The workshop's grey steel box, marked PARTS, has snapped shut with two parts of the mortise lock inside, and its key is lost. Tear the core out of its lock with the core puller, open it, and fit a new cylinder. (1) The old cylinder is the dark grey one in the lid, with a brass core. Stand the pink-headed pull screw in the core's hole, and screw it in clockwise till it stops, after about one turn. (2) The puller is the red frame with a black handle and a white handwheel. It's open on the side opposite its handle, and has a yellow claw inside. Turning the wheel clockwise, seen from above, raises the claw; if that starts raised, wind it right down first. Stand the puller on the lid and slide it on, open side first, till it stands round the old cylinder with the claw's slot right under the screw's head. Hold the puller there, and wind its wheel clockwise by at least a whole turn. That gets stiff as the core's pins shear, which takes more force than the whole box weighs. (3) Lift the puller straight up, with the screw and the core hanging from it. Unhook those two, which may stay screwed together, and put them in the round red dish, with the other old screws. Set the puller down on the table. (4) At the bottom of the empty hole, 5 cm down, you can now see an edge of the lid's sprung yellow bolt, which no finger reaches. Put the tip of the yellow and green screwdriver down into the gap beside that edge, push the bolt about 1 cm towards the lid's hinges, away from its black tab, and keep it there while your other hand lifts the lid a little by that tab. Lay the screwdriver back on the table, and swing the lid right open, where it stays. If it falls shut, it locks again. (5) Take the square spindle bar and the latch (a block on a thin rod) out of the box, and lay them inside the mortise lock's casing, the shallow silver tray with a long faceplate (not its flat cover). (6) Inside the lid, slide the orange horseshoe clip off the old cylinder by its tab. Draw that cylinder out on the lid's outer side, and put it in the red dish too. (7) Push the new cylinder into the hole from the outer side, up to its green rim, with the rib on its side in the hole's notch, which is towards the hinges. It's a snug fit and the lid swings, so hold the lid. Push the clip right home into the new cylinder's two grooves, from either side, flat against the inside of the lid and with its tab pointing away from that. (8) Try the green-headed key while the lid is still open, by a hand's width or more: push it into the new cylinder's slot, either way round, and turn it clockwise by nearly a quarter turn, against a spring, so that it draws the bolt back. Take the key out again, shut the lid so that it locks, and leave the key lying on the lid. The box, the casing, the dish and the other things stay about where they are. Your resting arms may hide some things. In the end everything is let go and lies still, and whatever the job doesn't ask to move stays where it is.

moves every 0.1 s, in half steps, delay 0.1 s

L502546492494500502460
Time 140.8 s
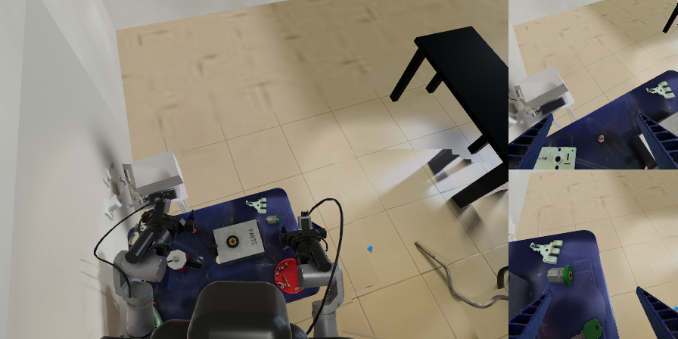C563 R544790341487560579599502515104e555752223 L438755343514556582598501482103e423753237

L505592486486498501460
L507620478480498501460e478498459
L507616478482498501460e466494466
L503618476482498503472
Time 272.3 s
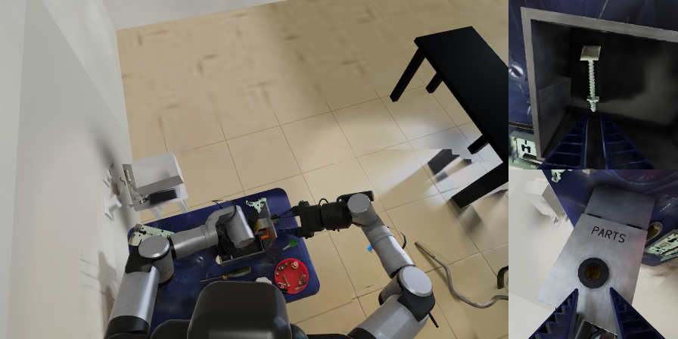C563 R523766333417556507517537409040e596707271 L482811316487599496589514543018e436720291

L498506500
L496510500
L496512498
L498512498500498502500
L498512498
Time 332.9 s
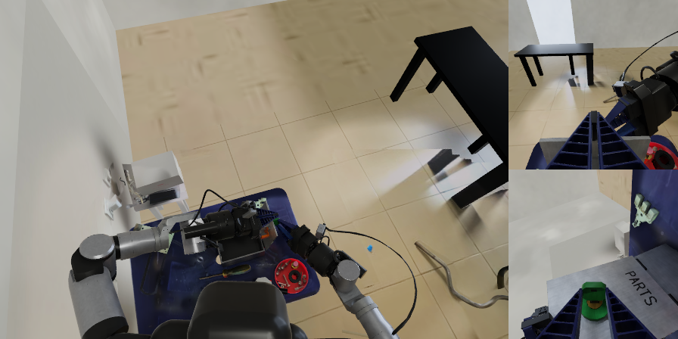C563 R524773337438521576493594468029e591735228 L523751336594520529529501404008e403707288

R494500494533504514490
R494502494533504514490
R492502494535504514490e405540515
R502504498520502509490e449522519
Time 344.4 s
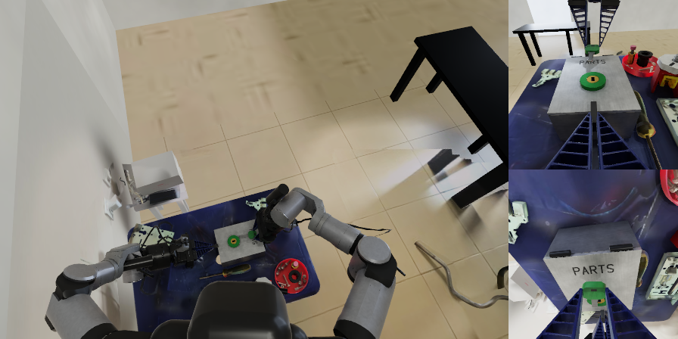C563 R503789330470595500515504401029e575705289 L466794319593525527527502404008e387717270

hold
hold
hold
hold
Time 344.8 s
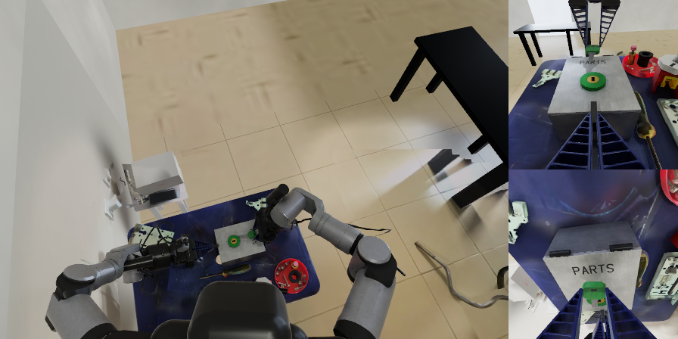C563 R503789330470595499515504401029e575705288 L466794319593525527527502404008e387717270

R502510498 L500500500500500500517
R502522496500502500490 L500500500500500500517
R502530494 L484496495500500500513
R502530496498504498490 L468492490
R502516498 L459486488
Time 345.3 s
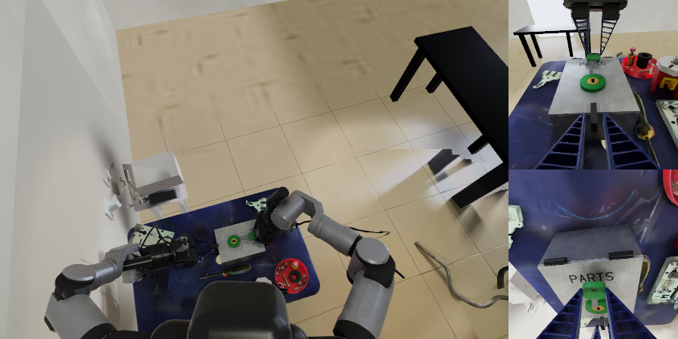C563 R503793329470595500514504401029e575707288 L465793319593524527527502404023e387716270

R500504500 L465484486
L474486491
L480488491
L484486493
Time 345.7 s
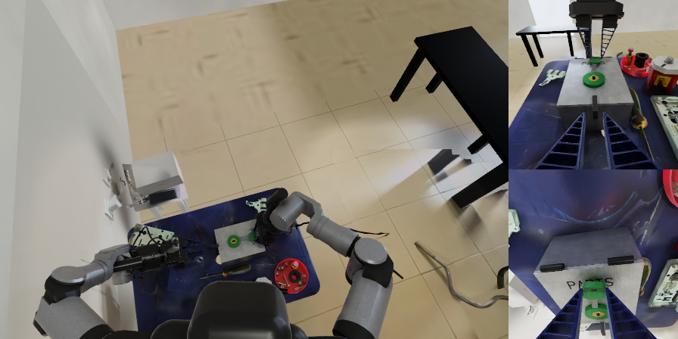C563 R504795329471596500513504401029e574708288 L459789317593525527527502404023e383712268

L484488493
L488490493
L488494495
L490494496
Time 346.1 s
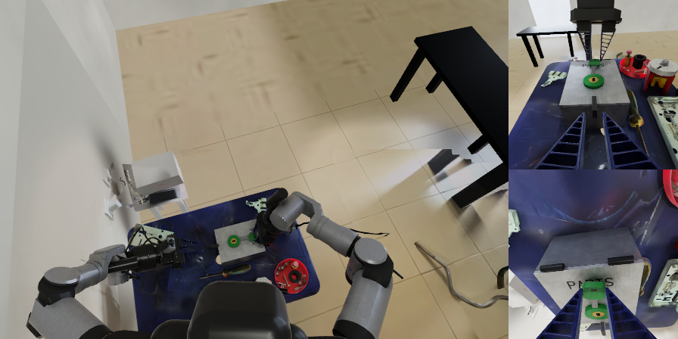C563 R504795329471596500513504401029e574708288 L457787317593525527527502404023e381709267

L490494496
L490494496
L492496496
L494500496
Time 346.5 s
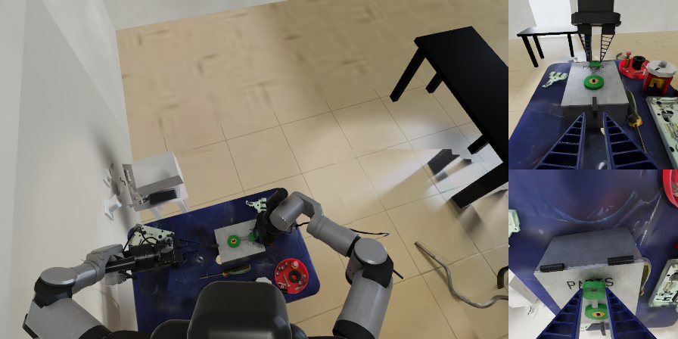C563 R504795329471596500513504401029e574708288 L455785316593525527527502404023e380707266

L496502498
L496504498
L496504498
L496504498
L496504498
L496504498
L496502498
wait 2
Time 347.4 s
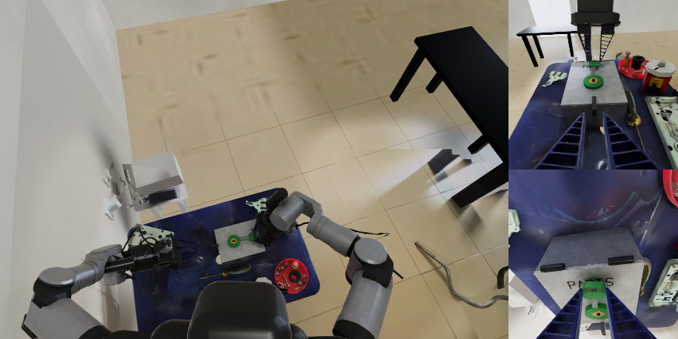C563 R504795329471596500513504401029e574708288 L455785316593525527527502404023e379707266

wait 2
R500500500500500500521
R500500500500500500521
R500500500500500500518
hold
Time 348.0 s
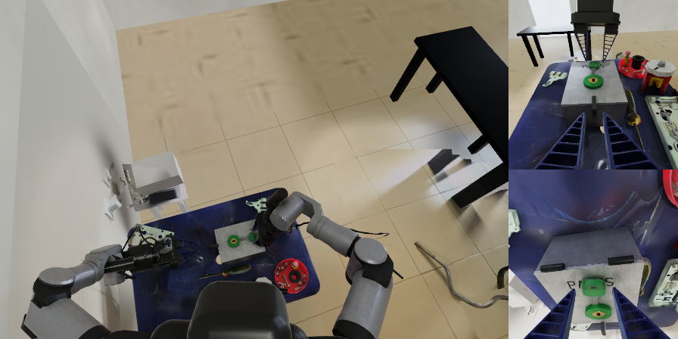C563 R504795329471596500513504401048e574708288 L455785316593525527527502404023e379707266

hold
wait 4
R506480500
R512462499
R522444501
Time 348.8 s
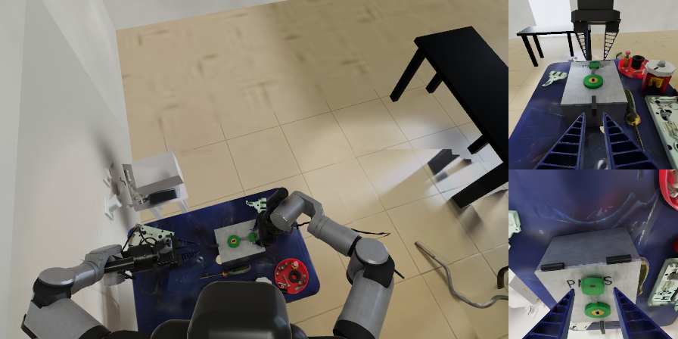C563 R505793329471596499513503401049e575706288 L455785316593525527527502404023e379707266

R530438500
R538436502
R538438500
R528456499
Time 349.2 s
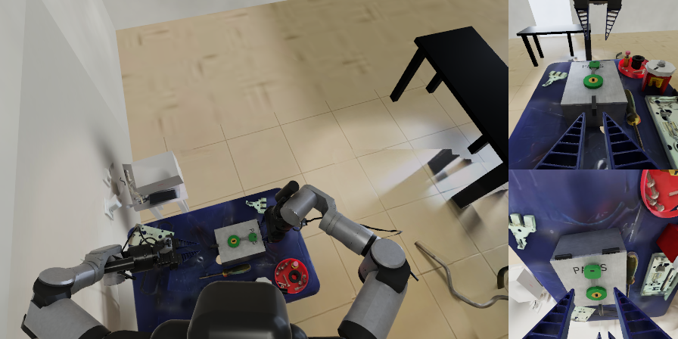C563 R512781329471596499513503401049e582700286 L455785316593525527527502404023e379707266

R518470501
R508486498
R502494500
hold
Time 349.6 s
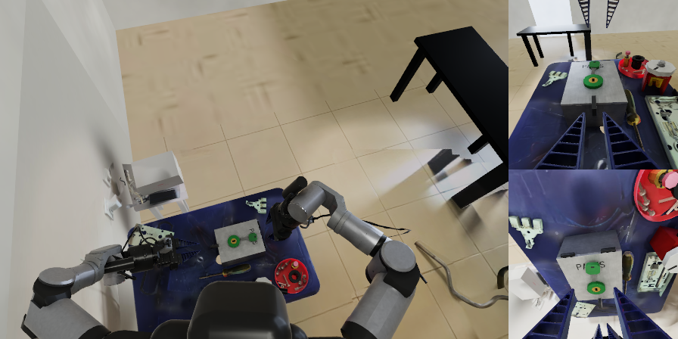C563 R515776329471596500513504401049e585697285 L455785316593525527527502404023e379707266

hold
hold
hold
hold
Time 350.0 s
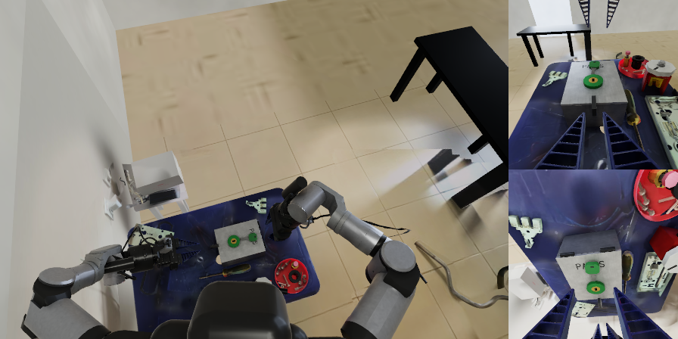C563 R515776329471596500513504401049e585697285 L455785316593525527527502404023e379707266

hold
hold
hold
hold
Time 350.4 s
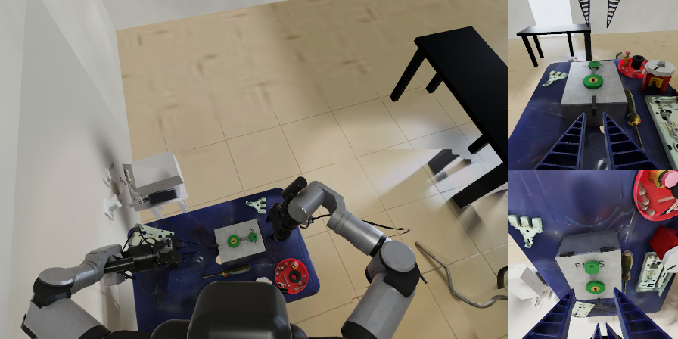C563 R515775329471596500513504401049e585697285 L455785316593525527527502404023e379707266

hold
hold
hold
hold
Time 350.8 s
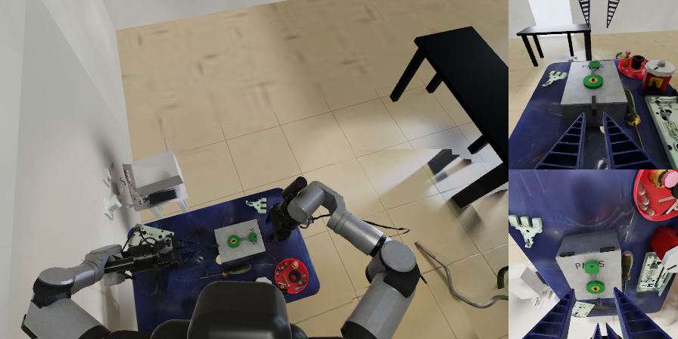C563 R515775329471596500513504401049e585697285 L455785316593525527527502404023e379707266

done
